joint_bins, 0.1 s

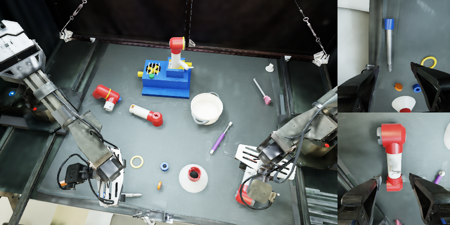R joints 39 -10 43 0 56 -34, -161 -267 82, -1 1 -100, 28 96 1, 51. L joints -37 21 4 -2 66 131, -259 123 72, -1 3 -100, 98 22 0, 59. Camera -426 -59 777, 53 9 -84, 15 -99 -2

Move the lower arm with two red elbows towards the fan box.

128 128 128 128 128 128 213 127 129 127 128 128 129 240
